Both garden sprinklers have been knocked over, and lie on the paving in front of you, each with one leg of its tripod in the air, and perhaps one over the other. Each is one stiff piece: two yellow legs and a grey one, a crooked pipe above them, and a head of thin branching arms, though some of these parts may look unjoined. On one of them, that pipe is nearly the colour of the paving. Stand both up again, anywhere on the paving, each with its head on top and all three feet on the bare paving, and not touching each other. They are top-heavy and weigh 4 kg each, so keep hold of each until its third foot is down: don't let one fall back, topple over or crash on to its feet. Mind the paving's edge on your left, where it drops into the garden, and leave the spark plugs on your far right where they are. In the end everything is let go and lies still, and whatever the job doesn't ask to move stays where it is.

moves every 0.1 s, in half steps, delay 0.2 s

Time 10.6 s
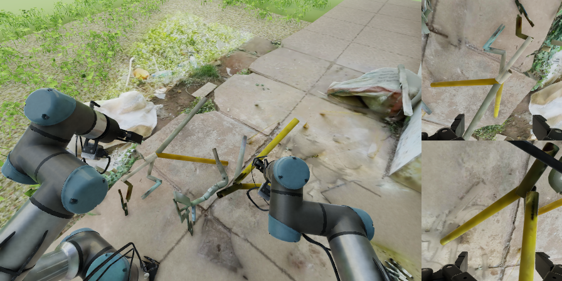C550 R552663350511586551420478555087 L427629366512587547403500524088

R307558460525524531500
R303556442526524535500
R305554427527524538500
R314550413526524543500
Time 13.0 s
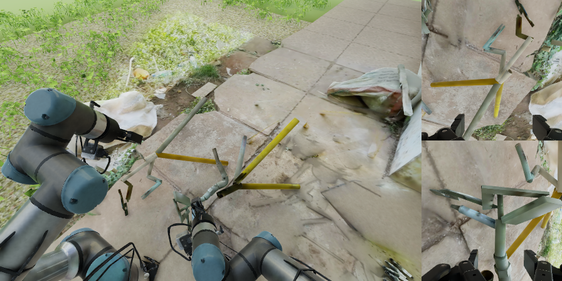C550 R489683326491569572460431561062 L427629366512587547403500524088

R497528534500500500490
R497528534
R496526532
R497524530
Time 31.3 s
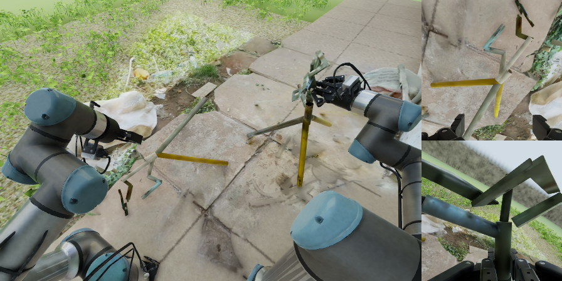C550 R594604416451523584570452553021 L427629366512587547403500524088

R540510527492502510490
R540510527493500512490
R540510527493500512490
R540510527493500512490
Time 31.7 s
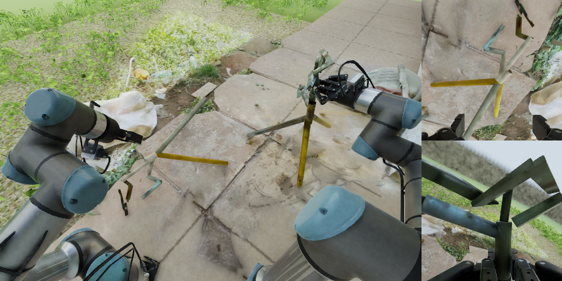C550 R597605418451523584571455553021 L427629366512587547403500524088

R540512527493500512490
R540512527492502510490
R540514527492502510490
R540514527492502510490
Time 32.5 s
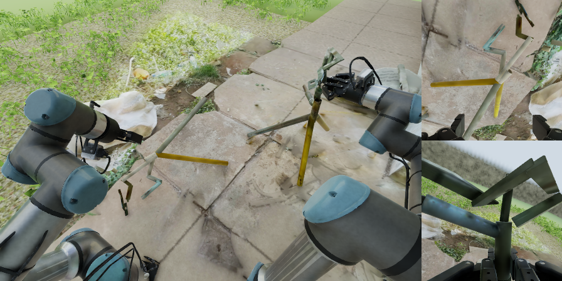C550 R607606424450523584575463555021 L427629366512587547403500524088

R540518527493502512490
R542518526492502510490
R542520526490502511490
R542520526490502511490
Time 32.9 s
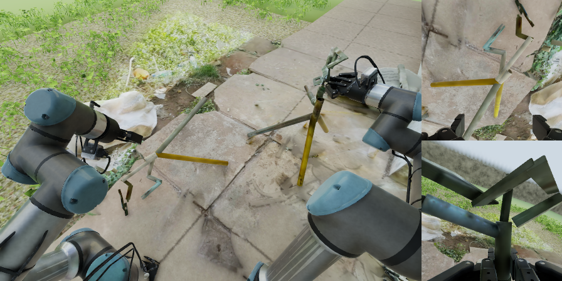C550 R612607428449522583577467555021 L427629366512587547403500524088

R540520525490502511490
R539520523493500512490
R532518519494500510490
R529518517494500510490
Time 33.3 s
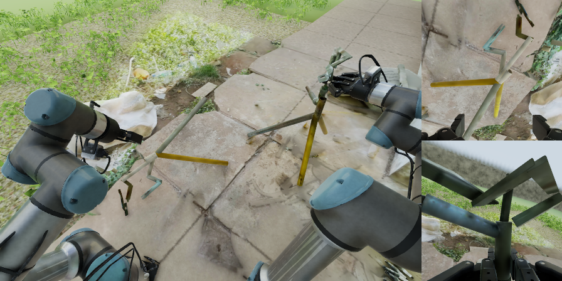C550 R617608431449523583578471556021 L427629366512587547403500524088

R527518516494500508490
R527518516494502508490
R525518516494502508490
R524516514494502508490
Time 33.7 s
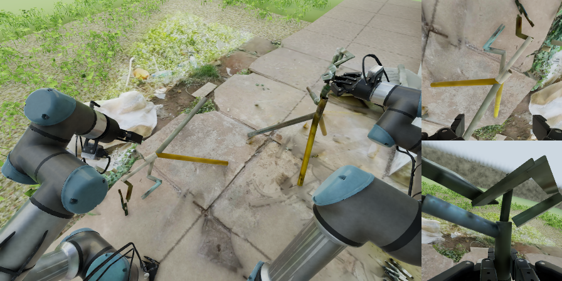C550 R620609433448523583579474556021 L427629366512587547403500524088

R522516513494502508490
R520516511496500507490
R519516509496500507490
R517514510495500505490
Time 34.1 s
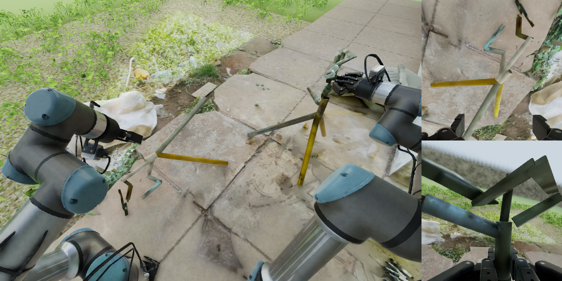C550 R623610435449523583580477556021 L427629366512587547403500524088

R517514508495500505490
R514514507495500505490
R512514507
R512512505
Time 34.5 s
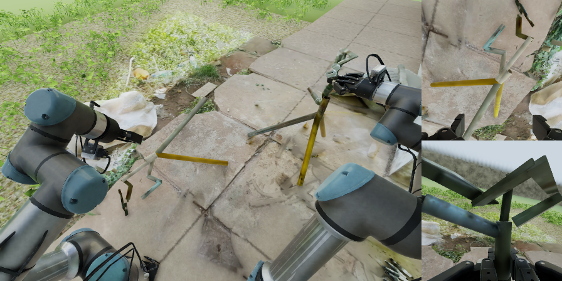C550 R625611436448523582580479556021 L427629366512587547403500524088

R510512506
R510512506
R510512506497502505490
R510512506
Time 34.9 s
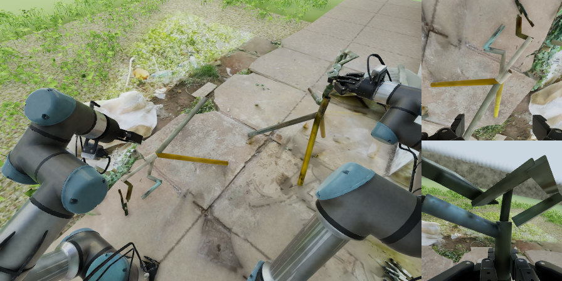C550 R626611437448523582580480556021 L427629366512587547403500524088

R509512504
R509512504
R509512504
R509512504
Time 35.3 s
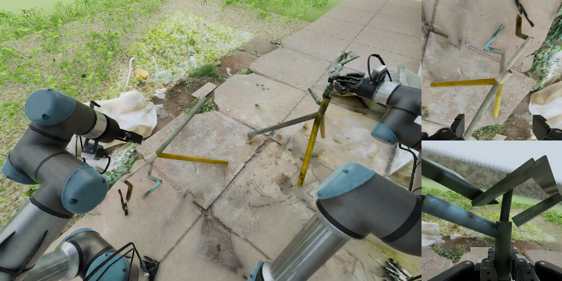C550 R627612437448522582580480556021 L427629366512587547403500524088

R509512504495500503490
R509512504495500505490
R509512504495500505490
R509512504
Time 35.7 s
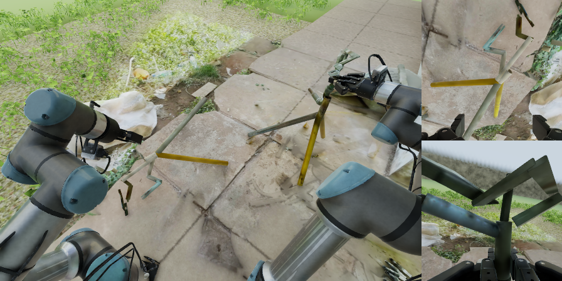C550 R627612438448522582581481556021 L427629366512587547403500524088

R507512502
R505510503
R504510501
R504510501
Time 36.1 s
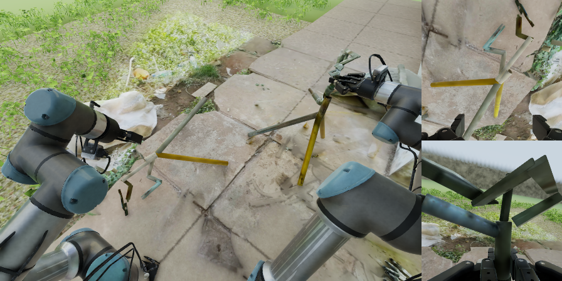C550 R628612438448523582581482556021 L427629366512587547403500524088

R502510499
R502510499
R502510499
R504510501
R505510503
R507512502
R507512502
R507512502
R507512504
R509512504
R509512504
R507512504497500505490
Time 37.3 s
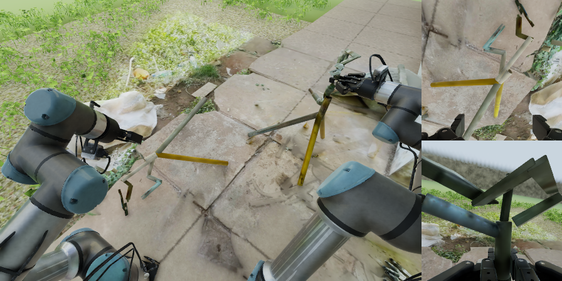C550 R629612439448522582581482556021 L427629366512587547403500524088

R507512504497500505490
R509512504495500505490
R507512502495500505490
R507512502495500505490
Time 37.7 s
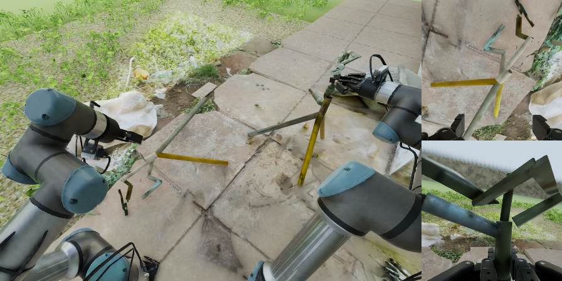C550 R630613439448522582581482556021 L427629366512587547403500524088

R507512502
R500500500500500500490
hold
R499498498
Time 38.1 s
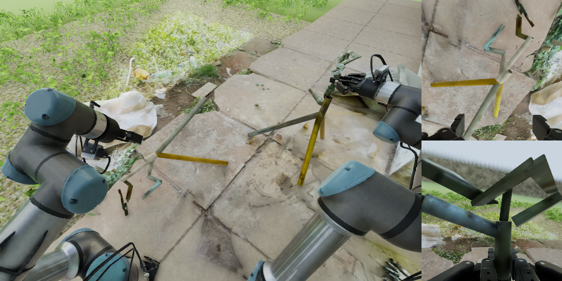C550 R630613439447522582581484557021 L427629366512587547403500524088

R499498498
hold
R499498498500500500531
R499498498500500500531
R499498498500500500531
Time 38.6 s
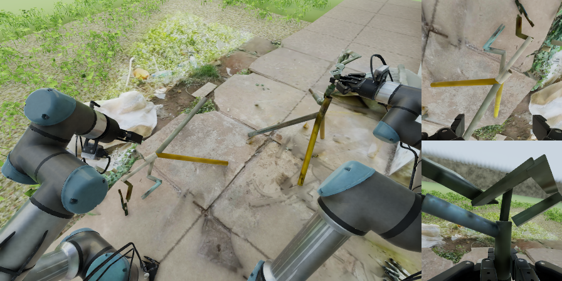C550 R630613439447522582581484557021 L427629366512587547403500524088

R499498498498500501531
R499498498498500501527
R499498498499500502512
R499496498
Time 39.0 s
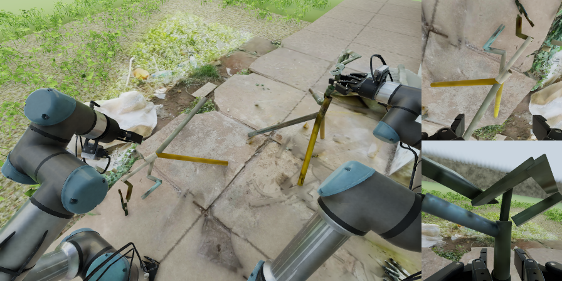C550 R630613439447522582581483557046 L427629366512587547403500524088

R498494499
R499496498
hold
hold
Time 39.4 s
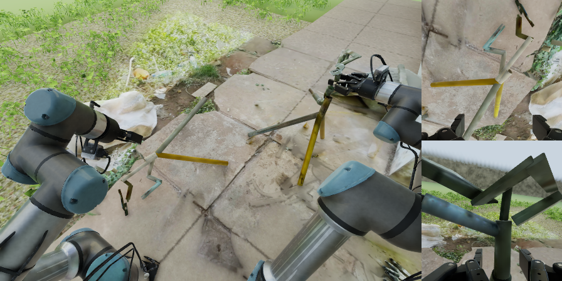C550 R630613439447523582581484557052 L427629366512587547403500524088

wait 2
R508500490
R513496480
R518494473
R520492468
